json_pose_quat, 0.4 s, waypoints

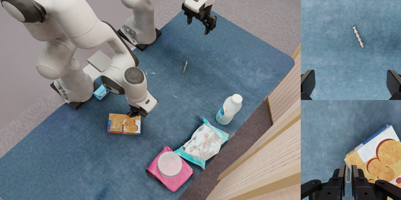R 333 -160 86, -1 1 -100, 6 -100 -1, 7. L 335 242 327, 2 0 -100, -100 2 -2, 85. Camera 699 -484 1163, -30 34 -89, 75 66 0
{"right": {"position": [0.333, -0.160, 0.086], "rotation": [0.006, -1.000, -0.030, 0.005], "gripper": 0.007}, "left": {"position": [0.335, 0.242, 0.327], "rotation": [0.009, -0.701, 0.713, -0.007], "gripper": 0.085}}

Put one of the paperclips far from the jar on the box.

{"right": {"position": [0.344, -0.177, 0.065], "rotation": [-0.002, -0.999, -0.049, 0.000], "gripper": 0.000}}
